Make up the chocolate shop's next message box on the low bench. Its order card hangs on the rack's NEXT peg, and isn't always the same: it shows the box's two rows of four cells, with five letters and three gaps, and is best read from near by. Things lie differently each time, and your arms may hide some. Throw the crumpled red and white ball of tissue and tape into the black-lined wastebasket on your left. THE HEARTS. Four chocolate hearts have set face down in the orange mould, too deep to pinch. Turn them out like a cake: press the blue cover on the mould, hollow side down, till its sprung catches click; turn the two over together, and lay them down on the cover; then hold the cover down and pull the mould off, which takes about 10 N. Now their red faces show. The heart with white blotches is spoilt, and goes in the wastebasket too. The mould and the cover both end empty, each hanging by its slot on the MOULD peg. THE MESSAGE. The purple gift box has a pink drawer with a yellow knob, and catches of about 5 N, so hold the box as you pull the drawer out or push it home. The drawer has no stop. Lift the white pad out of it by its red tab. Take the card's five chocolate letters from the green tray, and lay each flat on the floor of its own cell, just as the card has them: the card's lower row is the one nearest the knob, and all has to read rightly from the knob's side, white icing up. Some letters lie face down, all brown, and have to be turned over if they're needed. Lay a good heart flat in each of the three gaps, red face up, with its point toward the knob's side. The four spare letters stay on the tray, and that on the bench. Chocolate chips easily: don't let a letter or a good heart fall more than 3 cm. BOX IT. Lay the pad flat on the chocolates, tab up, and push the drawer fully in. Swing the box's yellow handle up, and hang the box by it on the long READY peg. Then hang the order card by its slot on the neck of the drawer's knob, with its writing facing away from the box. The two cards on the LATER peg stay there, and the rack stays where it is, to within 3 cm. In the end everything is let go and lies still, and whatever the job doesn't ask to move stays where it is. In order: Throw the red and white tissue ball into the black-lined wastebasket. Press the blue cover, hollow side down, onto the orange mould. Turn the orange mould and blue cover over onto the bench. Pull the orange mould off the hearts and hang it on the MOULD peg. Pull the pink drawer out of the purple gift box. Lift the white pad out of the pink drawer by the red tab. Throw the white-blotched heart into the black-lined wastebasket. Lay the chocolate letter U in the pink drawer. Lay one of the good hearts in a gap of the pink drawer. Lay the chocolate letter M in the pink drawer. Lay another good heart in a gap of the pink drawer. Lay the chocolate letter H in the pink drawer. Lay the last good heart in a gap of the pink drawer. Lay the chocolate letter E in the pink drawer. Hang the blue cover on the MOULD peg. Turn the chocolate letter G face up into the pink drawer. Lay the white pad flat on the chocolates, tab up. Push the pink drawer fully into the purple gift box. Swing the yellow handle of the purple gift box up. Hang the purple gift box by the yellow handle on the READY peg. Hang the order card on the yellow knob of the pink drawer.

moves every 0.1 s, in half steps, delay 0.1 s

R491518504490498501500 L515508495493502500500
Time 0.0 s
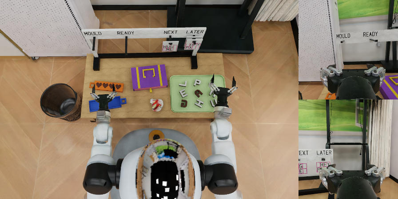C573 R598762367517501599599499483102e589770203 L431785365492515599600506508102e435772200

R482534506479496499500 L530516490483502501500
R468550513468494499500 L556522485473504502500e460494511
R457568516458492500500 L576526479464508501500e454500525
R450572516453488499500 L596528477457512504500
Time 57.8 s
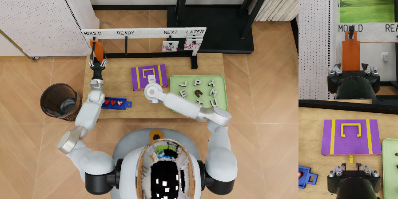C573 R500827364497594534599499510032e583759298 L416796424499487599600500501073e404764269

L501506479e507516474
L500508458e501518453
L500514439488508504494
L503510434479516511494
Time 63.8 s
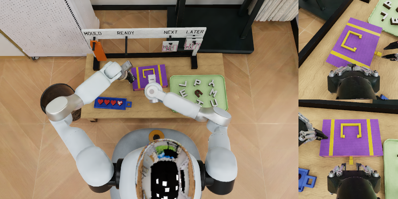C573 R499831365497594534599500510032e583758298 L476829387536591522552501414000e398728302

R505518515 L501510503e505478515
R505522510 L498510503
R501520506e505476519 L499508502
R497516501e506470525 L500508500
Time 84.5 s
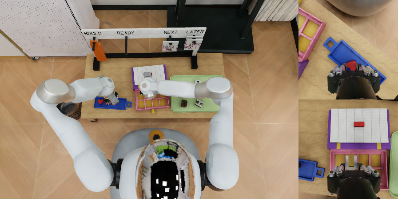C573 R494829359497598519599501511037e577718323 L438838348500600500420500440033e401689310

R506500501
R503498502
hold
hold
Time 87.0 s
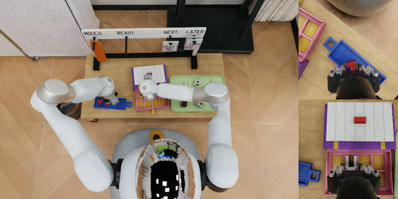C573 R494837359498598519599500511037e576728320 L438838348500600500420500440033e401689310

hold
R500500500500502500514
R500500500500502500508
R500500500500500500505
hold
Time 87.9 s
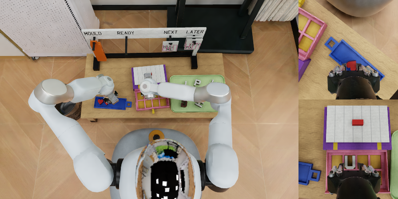C573 R496832360499598519600499509045e579727320 L438834349500600500420500440033e400687309

R557448500501514503500 L534444507501494498490
R598474504502516501500 L565458512500494500490
R625496499498518499500 L599478519500498500490
R617496497500518500500 L610492523503496499490e549524539
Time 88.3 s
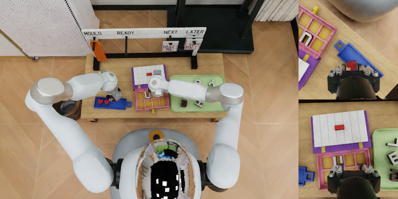C573 R511824360501598519600500497045e592724317 L447824350500600500423500436033e402682309

R617496497500518500500 L612500524503496499490e552534541
R617496497500516500500e587496446 L613500523501494498490
R620496499500518500500e584496439 L613498527
R618500495499518502500 L611500526500496500490
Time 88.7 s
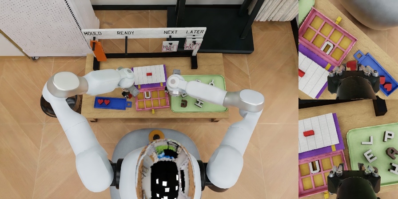C573 R536824360504598518599499484045e610722307 L470823355500600501426501433033e414687318

R617500497499518502505 L610500528500494500490
R620498496500518500505 L611500529502494501490e571542530
R620498496500518500500 L609502529503494499490e570550524
R620500496500518500500 L614506525501494498490
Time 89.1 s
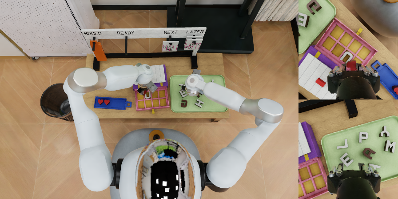C573 R562824360506598517596500471049e624718295 L493823360499600501428501430033e430693325

R620500499500518500500e547498435 L604514526500494500490
R624502501498518499500e542500436 L599520526501494498490
R618510500499520502500 L569522521e553558502
R615516500500518500500 L550520514502496501490e536556499
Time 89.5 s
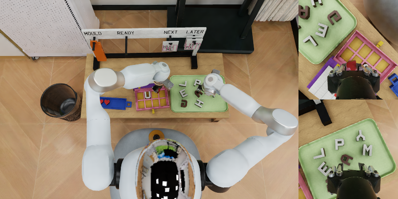C573 R586824360507598516591500459050e633717283 L513826365500600502430501428033e446701328

R593518498498514499500 L527514505
R568518500498512499500 L511504502
R531510500 L497498505
R511504497 L496498502e494508499
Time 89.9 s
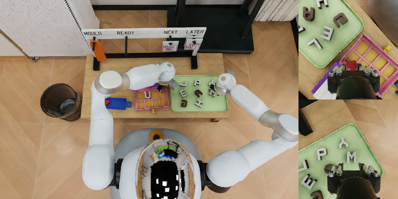C573 R603827360509598515587500451050e637715277 L519829366500600502432502427033e450708328

Le494510499
hold
hold
hold
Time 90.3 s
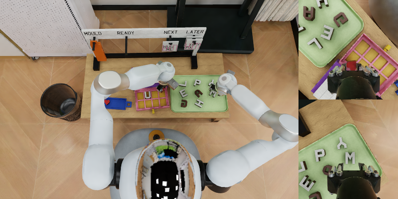C573 R603827360509598515587499450050e637715277 L518828366500600502432502427033e449709328

R502516508 L505516491
R506530518 L513530482
R509522512 L512524484
R508520510 L506516494e496530495
R506524513 L501514503e493532493
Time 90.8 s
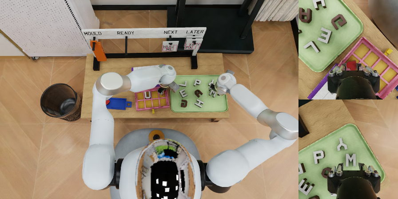C573 R604831362509599515587500450050e635717279 L520832364500600502431501427033e450712327

R505526510 L503516495
R506520506 L500510500
R503516502 L501508503
R500516500 L502508501
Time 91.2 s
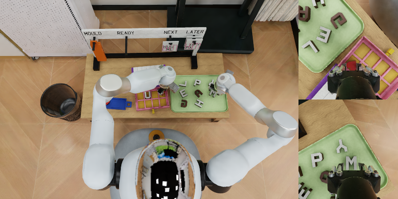C573 R605836364509599515587500450050e634719281 L520835364500600502432501427033e450716327

R500516500 L502508501e494524494
R502510501 L502504501e493526493
R502506501 L504508498
R501506503 L502510501
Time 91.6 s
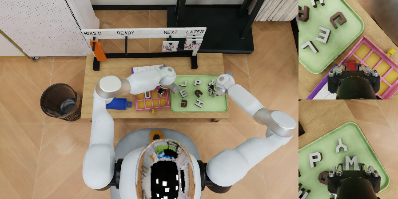C573 R605838364509599514587500450050e633720282 L520836364500600502432501427033e449719326

R501504503500500500477 L501508503
R502502501500500500477 L502502501
R502500501502500501484e501488506 Le493516496
R499500502502500501490e500488507 Le493520493
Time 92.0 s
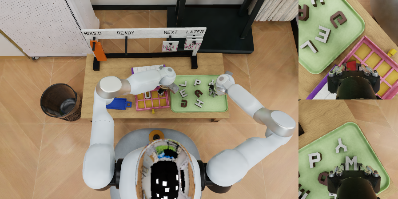C573 R605839364508599515587500450038e633720282 L520837364499600502432501427033e449720326

R500502500501500498490 L503502495
R500502500499500497490
hold
hold
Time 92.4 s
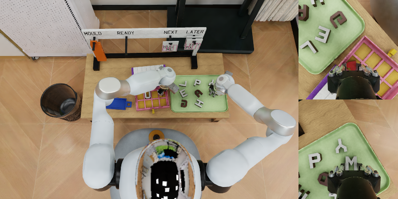C573 R605839364509598515587500450038e633719282 L520837364500600502432501427033e448722325

hold
hold
hold
hold
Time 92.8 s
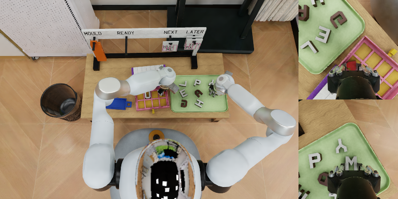C573 R605839364509598515587500450038e633719282 L520837364500600502432502427033e448722325

hold
R498484499 L500500500500500500514
R498466499 L500500500500500500508
R498440503502494501490 L500500500500500500505
R496424507502490501490
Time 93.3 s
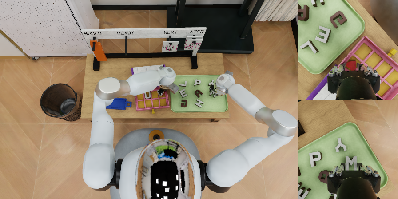C573 R605835363509599514587499451038e634717282 L520837364500600502432502427041e448722325

R461436502503486499490 L500480500
R425454496504484500490 L500458500e483492501
R392478485502482501490 L495434504e470480503
R383490484502482501490 L488426500499504497500
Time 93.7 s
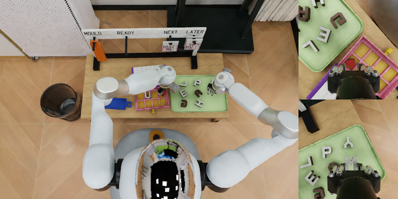C573 R596825362508598516591499459038e635714281 L519832363499600502432501427041e445721325

R373494481502480501490 L441448497501506498500
R380496478500480500490 L400476490500506500500
R378500477500482500490e466534536 L376496484499506502500
R382500479502482501490e462540535 L381498483498508499500
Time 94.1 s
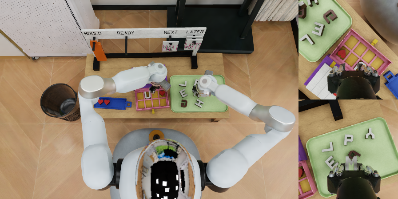C573 R572824358506598517596499471038e630717288 L504824362499600502430501429041e430715323

R378500477501482503490 L381500483498508499500
R382496479500482500490 L380500485500506500500
R379496479500482500490 L381498483500506500500
R382498479502482501490 L381498483500508500500
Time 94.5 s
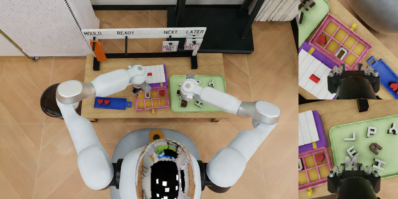C573 R547824353503598518599500484038e620724297 L479824359500600501426501432041e410711315

R384498478503482499490 L380500485500506500505
R384500478501482498490 L380500485498506499505e421494435
R382502479500482500490 L380500485498506499505e425496430
R388504480500484500490 L381502483498504499500
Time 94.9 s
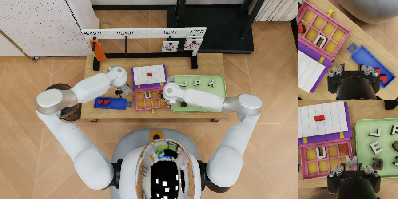C573 R523824349500598519600500497038e606729306 L454823356500600501423500437044e393708303

R396512483501484498490 L387508485500504500500
R402520484501486498490 L389514486500504500500
R427524488501490498490e433502529 L415516490
R449522492501492498490e449492522 L433518494500502500500
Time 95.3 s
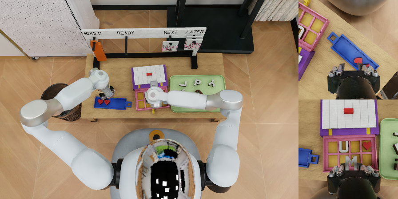C573 R501827344498598519600501508038e590734313 L432825353500600500420500440046e383706291

R482510503 L469512497e490510482
R496502507 L488506497e495510492
R505498508
R501498506
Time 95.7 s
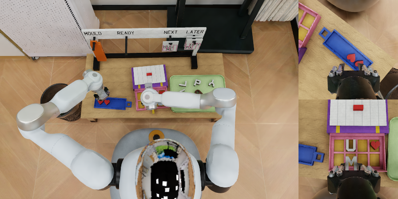C573 R496829343498598519599500511038e585733316 L425827352500600500420500440046e380707288

R502498504
R502498504
R502498504
hold
hold
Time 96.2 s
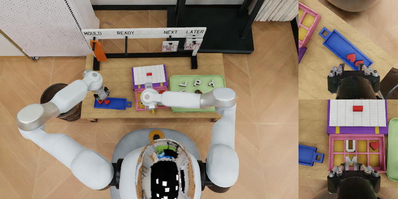C573 R496829344498598519599500511038e584733316 L425827352500600500420500440046e380707288

hold
R499516506 L504514493
R495530511 L511528486
R499524506 L507522485
R500518500 L507522488499498502500
R498516499 L508524491
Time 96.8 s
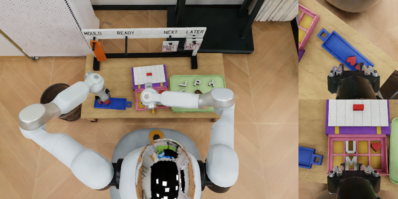C573 R496833346498598519599500510038e583734316 L427831351500600500420500440046e381708288

R499518497e494494506 L507526488
R499514497e494490506 L500520493
R502508504 L497518498
R501506503 L497518498
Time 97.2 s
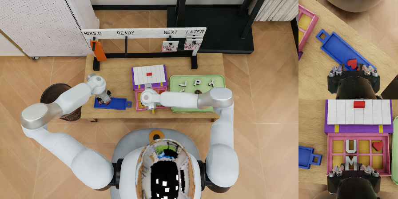C573 R496835345498598519599500510038e582734316 L428835350500600500420500440046e382710289

R499506502 L498516499
R498508499 L498512499500500500495
R499512497 L498510499500500500495
R499510497 L497506498500500500477
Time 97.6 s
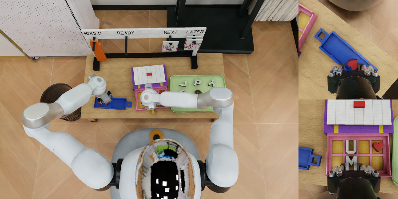C573 R496837346498598519599500510038e582734316 L428838350500600500420500440044e383711290

R499506497 L498502499500500500479
L498502499500500500486
L498502499500500500490
L498502499500500500490
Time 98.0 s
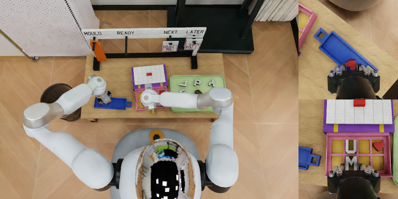C573 R496837346498598519599499510038e582734316 L428838350500600500420501440033e383711290

L498502499500500500490
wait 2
R500500500500502500514
R500498500500502500508
R500500500500500500505
hold
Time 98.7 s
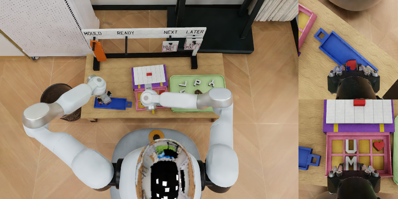C573 R496838346499598519599499510045e582734316 L428838350500600500420501440033e382711290

R500480500 L498482499
R500460500 L498464499
R505436503503508502500 L506438501500498500490
R512424503504516500500 L512424503
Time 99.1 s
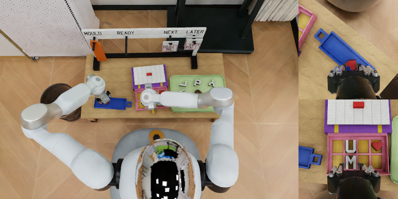C573 R497833345499598519600499509045e584732316 L427834349500600500421500439033e382709289

R556446497506520499500e550464498 L554440508503496499490
R594472492507520500500e582466482 L593462506503494499490
R625494488506522499507 L627482501501498498490
R618496484506522499507 L629492504501496498490e548532555
